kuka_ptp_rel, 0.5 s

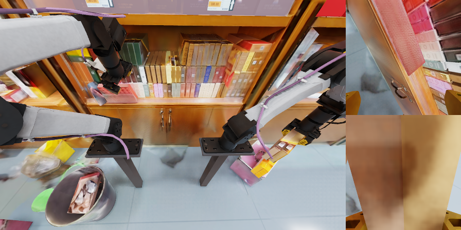R joints -79 131 85 -45 0 -20, 73 -623 450, -1 2 -100, -86 -51 0, 50. L joints -15 50 51 -60 -16 -81, 217 217 688, 55 14 -82, 80 -38 47, 79. Camera -252 5 928, 73 -3 -69, -2 -100 1

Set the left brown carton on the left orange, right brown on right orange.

R: PTP_REL {A1 -0.77, A2 6.45, A3 0.31, A4 6.16, A5 -0.17, A6 -0.89}
R: GRIP(7.9)
L: PTP_REL {A1 17.36, A2 7.51, A3 5.52, A4 -2.26, A5 11.14, A6 1.43}
L: GRIP(80.4)
